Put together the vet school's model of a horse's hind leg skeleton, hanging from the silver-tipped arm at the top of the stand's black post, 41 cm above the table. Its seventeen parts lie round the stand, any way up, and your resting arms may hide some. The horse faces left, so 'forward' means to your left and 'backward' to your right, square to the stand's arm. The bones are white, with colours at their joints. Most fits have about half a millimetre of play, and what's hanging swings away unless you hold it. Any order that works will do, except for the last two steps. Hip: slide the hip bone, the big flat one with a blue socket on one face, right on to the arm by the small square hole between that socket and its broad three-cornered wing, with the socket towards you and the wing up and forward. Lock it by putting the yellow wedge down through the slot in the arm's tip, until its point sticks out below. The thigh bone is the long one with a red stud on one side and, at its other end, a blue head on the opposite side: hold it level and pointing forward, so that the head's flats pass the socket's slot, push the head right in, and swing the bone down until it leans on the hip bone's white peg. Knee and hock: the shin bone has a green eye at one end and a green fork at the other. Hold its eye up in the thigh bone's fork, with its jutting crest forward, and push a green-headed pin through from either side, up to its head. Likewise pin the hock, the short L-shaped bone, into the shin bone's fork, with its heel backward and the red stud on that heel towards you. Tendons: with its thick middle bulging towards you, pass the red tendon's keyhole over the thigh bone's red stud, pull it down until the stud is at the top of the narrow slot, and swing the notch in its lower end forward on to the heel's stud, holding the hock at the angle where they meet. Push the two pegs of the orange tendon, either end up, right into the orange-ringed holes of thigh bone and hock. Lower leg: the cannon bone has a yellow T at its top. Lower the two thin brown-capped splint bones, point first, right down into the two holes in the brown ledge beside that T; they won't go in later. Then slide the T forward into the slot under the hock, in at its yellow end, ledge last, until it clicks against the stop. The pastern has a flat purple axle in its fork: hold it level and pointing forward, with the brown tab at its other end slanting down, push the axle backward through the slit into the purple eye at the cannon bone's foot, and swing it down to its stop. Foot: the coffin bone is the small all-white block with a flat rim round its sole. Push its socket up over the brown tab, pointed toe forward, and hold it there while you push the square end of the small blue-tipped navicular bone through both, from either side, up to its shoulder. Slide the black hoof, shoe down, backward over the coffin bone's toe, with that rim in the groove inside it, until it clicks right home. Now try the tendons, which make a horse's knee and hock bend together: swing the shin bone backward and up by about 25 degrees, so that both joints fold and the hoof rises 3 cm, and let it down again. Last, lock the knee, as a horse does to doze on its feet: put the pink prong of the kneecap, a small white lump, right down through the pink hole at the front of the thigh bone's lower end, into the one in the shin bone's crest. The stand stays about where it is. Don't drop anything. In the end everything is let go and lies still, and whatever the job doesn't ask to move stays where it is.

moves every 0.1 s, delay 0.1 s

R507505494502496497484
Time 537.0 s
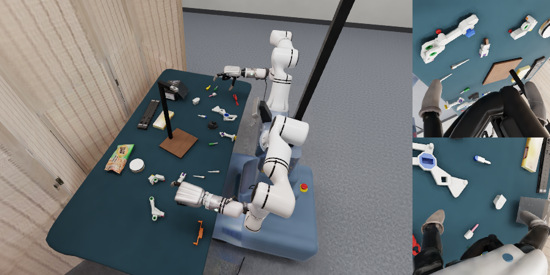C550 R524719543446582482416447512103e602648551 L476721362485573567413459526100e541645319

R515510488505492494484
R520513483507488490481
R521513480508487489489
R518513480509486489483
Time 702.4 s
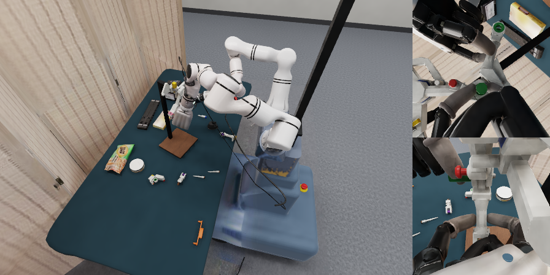C550 R465702461450547428418500557014e532644513 L466690451457532584466581452015e512605384

R499500503 L502501499
R499500503
R499500503
R500500502
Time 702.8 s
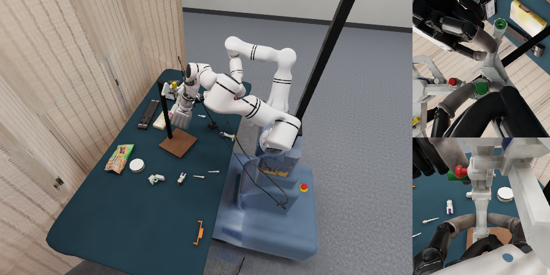C550 R466702460450547427418500557014e532644513 L465690451457532584466581452018e512605384

R500500502 L503498495
L505496490
L506495487
L505495489
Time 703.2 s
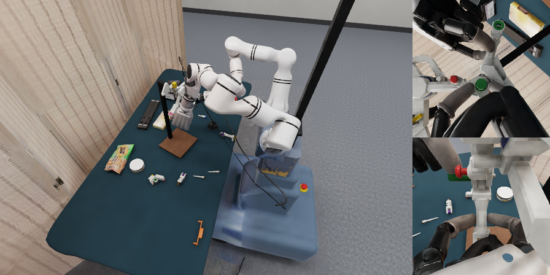C550 R466702461450547428418500557014e532644513 L467689448457533584466581452018e512604382

L504496491
L503497493
L503497494
L503497494
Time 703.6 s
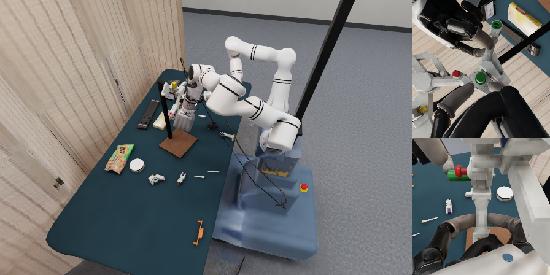C550 R466702461450547428418500557014e532644513 L469688445457533584466581452018e514602379

L503497494
L502497494
L502498496
L501499498
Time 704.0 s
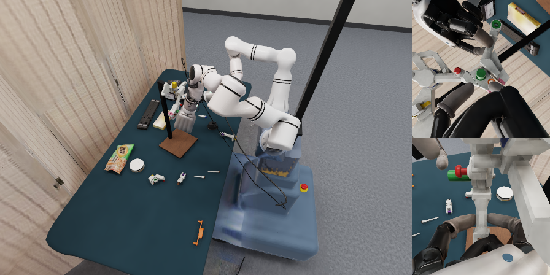C550 R466702461450547428418500557014e532644513 L470687442457532584466581452018e515601376

hold
hold
hold
R498501498495500503490
R497503496490500507491
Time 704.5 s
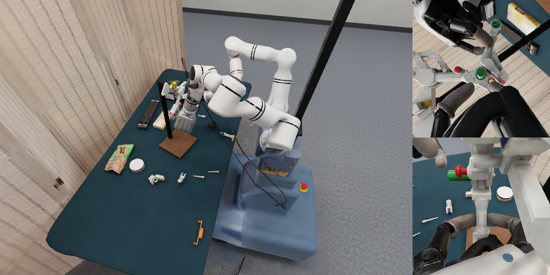C550 R465702461449546427418500557014e533645513 L470687442457532584466581452018e515601376

R499504496492500505491
R499503496493500505491
R496502495490500507491
R498503497494499505491
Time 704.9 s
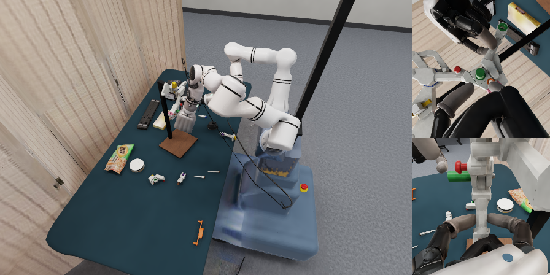C550 R464703459446531422418500557014e534651514 L470687442457532584466581452018e515601376

R500502498
hold
hold
hold
